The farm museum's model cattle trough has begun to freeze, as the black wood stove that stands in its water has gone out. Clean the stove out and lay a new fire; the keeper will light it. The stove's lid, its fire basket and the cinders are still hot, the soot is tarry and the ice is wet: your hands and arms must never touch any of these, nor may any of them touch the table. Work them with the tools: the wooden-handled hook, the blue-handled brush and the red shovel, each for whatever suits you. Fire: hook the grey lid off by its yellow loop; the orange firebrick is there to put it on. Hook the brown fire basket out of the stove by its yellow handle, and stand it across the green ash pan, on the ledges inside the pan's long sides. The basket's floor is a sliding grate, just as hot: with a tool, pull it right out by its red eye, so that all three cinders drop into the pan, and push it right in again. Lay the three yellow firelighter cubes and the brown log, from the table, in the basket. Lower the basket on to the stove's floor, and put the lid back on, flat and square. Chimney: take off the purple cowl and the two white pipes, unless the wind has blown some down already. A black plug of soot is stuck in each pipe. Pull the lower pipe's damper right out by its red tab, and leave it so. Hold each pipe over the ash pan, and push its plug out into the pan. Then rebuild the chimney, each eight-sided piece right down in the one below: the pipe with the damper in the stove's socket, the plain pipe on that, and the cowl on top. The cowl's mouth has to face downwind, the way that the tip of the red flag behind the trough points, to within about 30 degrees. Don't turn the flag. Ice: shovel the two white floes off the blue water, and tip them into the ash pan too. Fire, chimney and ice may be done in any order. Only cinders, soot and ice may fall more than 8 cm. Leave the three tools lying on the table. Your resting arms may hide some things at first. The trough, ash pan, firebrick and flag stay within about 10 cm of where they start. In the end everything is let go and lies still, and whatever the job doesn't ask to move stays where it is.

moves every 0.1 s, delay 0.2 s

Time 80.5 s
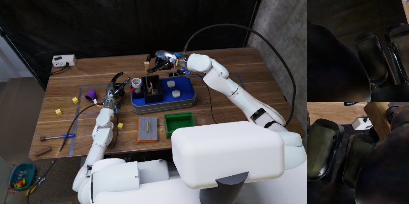C554 R492684435412544482518495402015e611683358 L462721452580479556458547578094e441703306

R498503509
R497502509499499501490
R497503509
R498503508
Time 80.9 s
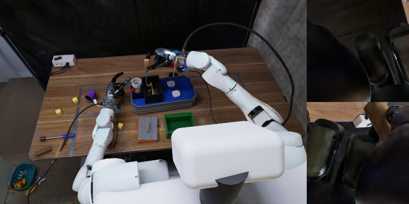C554 R491685440412543481519495402015e610682360 L462721452580479556458547578094e441703306

R498502506500499501490
R498502506
R498502507
R498502507
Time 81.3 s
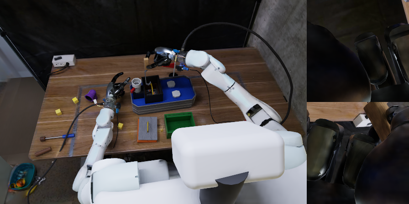C554 R491687443411542480520495402015e608681360 L462721452580479556458547578094e441703306

R498500504
hold
hold
hold
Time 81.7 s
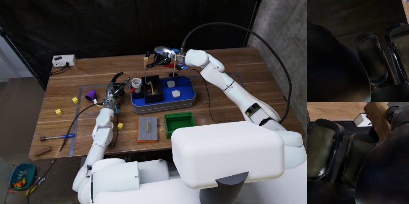C554 R490687445411542480520495402015e607681361 L462721452580479556458547578094e441703306

hold
R499507499500500501490
R499514499501501502490
R500523499
R500527499
R500527499
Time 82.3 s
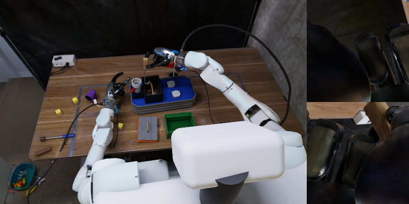C554 R490692445410540481519497402015e607683359 L462721452580479556458547578094e441703306

R500526499
R506517500
R512508501
R516502503
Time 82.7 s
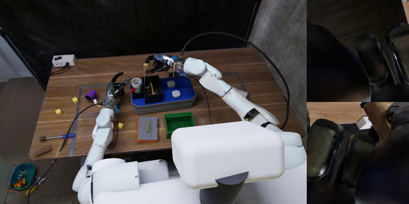C554 R490699445411540481519497402015e608685357 L462721452580479556458547578094e441703306

R518501504
R511494502
R505486501
R501480500
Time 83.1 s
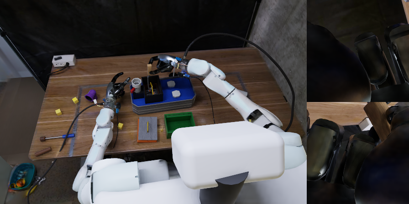C554 R495699446411541481519496402015e610685357 L462721452580479556458547578094e441703306

R502477501
R502472501
R501466501
R500459502
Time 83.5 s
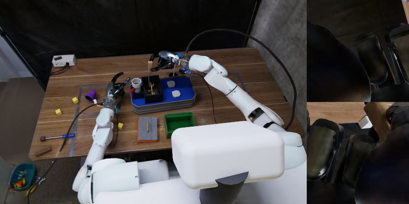C554 R496693445411541481519495402015e611683358 L462721452580479556458547578094e441703306

R501458502
R501458501
R500458501
R500458501
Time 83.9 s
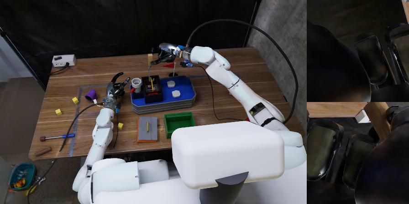C554 R496679446411541481519495402015e610679362 L462721452580479556458547578094e441703306

R500458501
R502459498
R505460496
R513469487
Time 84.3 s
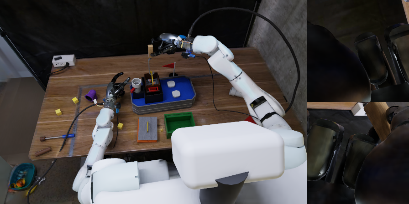C554 R496664445411541481519495402015e611673365 L462721452580479556458547578094e441703306

R521477480
R524486476501501500490
R524492474
R524495473500502500490
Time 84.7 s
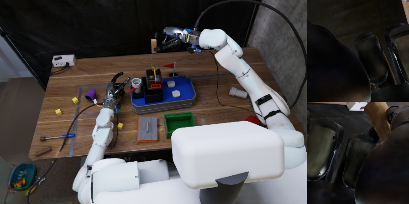C554 R503656437411541481519496402015e616672363 L462721452580479556458547578094e441703306

R525498473
R524502472
R524506472
R523510472500502500490
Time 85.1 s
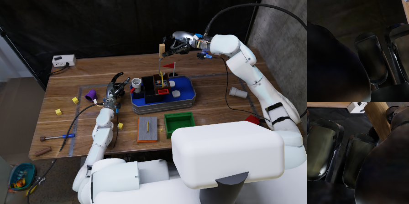C554 R512656426410541482517496402015e625675356 L462721452580479556458547578094e441703306

R522512473e524508470
R521515473e523508467
R522517475
R520520475500502500490
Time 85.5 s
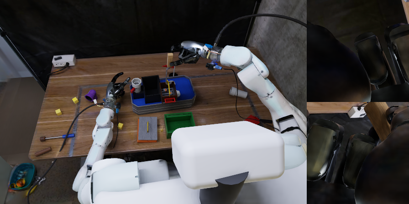C554 R519659416410540484516496401015e632679346 L462721452580479556458547578094e441703306

R519522475
R517525474
R516526477
R511518486
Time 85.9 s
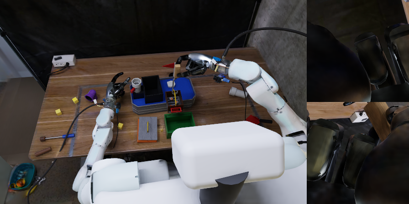C554 R526668405410540485515497401015e638683331 L462721452580479556458547578094e441703306

R510516488499502499490
R509514488
R508514487
R506511491
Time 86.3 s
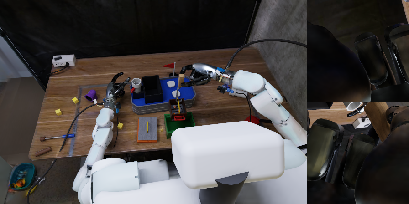C554 R530673400410541486514496401015e640686321 L462721452580479556458547578094e441703306

R505509493
R505507494
R504506495
R503506496
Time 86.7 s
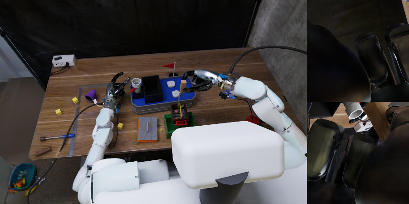C554 R532678397410541486514496401015e641687313 L462721452580479556458547578094e441703306

R503505496
R503505495
R503505495
R502502497
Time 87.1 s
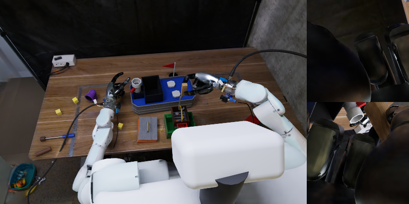C554 R533680395410541486514496401015e642688310 L462721452580479556458547578094e441703306

hold
hold
hold
hold
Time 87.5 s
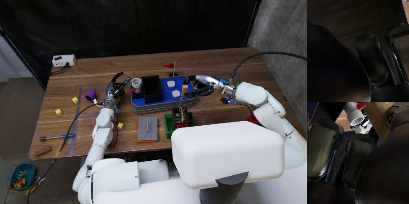C554 R533681395410541486514496401015e642688308 L462721452580479556458547578094e441703306

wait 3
R501501501500499500490
R501503501500496500490
R501507501
R501509501
